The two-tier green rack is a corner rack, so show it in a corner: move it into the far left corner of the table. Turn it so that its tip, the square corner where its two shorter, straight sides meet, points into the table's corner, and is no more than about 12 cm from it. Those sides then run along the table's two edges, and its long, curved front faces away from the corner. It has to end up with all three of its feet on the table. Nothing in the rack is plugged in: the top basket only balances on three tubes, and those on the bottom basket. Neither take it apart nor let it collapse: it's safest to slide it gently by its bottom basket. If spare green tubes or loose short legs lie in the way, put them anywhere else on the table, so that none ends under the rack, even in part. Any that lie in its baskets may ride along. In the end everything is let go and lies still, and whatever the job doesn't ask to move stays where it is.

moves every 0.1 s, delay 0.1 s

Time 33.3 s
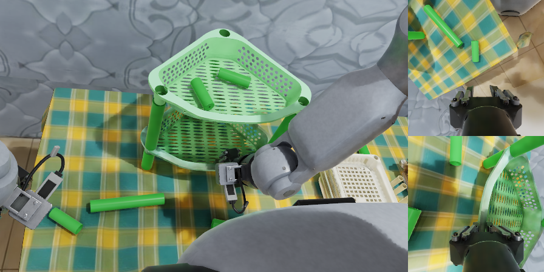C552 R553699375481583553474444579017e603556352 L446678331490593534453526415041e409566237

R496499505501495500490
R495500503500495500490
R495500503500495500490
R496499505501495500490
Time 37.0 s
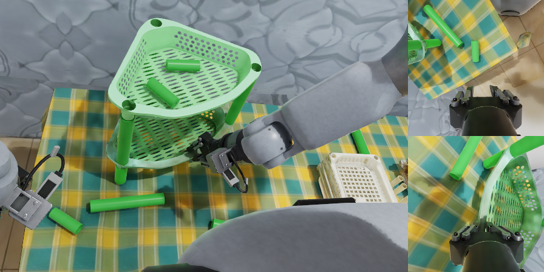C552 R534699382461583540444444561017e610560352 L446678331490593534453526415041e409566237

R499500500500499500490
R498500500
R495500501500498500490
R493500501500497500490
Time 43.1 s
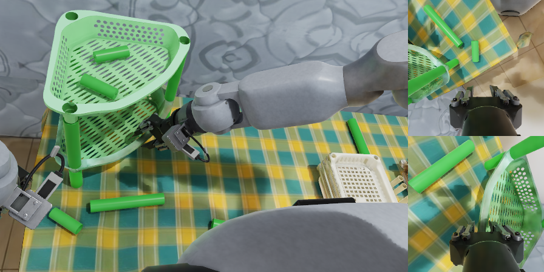C552 R503698387451583526427445540036e608578352 L446678331490593534453526415041e409566237

R516464491e533484497
R513460490
R510457490
R509457491
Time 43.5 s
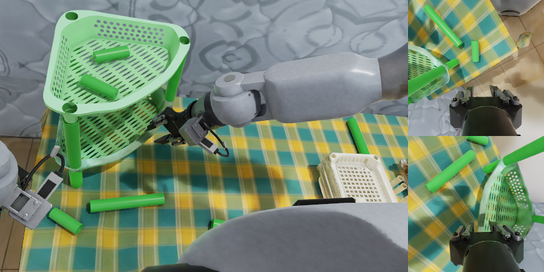C552 R510682383452584526426445540036e619571350 L446678331490593534453526415041e409566237

R505467493
R502477496e513492496
R501489498e508500498
R499495500
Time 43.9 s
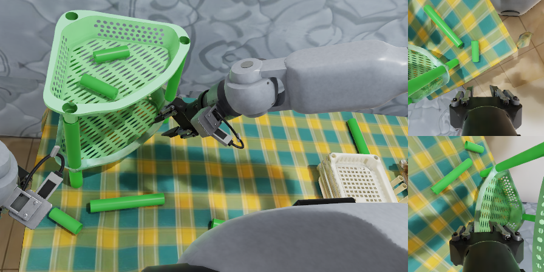C552 R511674382451583526427445540036e623566349 L446678331490593534453526415041e409566237

hold
hold
hold
hold
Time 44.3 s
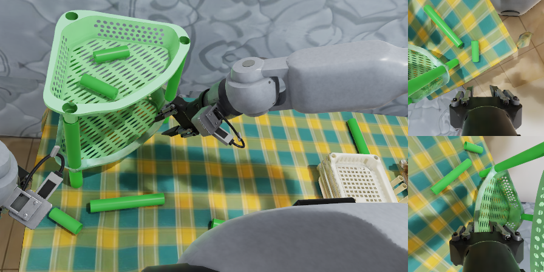C552 R511675381451583526427445540036e624566349 L446678331490593534453526415041e409566237

hold
hold
hold
hold
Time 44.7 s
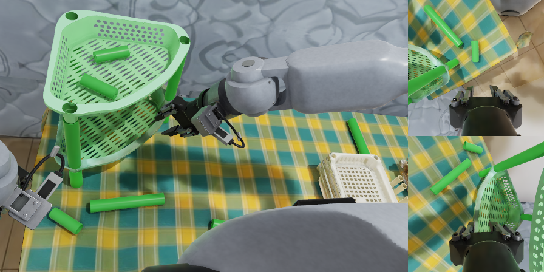C552 R511674381451583526427445540036e624566349 L446678331490593534453526415041e409566237

hold
hold
hold
hold
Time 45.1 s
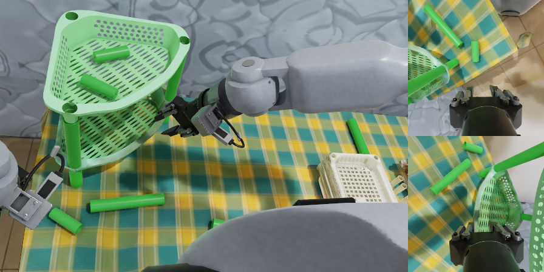C552 R511674381451583526427445540036e624566349 L446678331490593534453526415041e409566237

hold
hold
hold
hold
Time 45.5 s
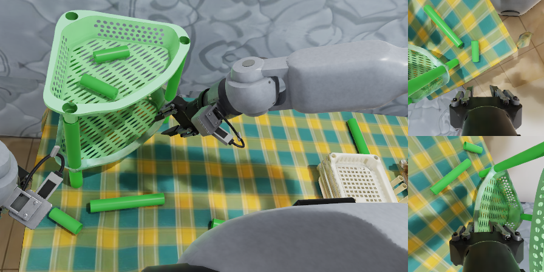C552 R511674381451583526427445540036e624566349 L446678331490593534453526415041e409566237

done
